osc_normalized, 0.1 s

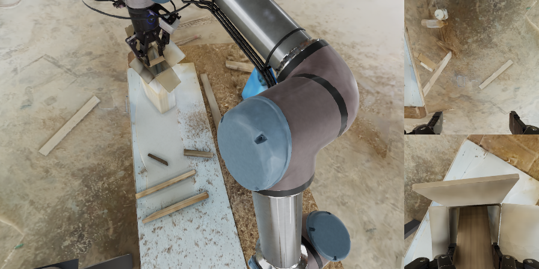R 610 -15 260, -12 -7 -99, 45 -89 1, 50. L 378 432 433, 47 -1 -88, 0 100 -1, 88. Camera 73 -13 773, 41 -17 -89, -21 -97 9

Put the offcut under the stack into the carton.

[0.000, 0.000, 0.000, 0.000, 0.000, 0.000, -0.45, 0.000, 0.000, 0.000, 0.000, 0.000, 0.000, -1.00]
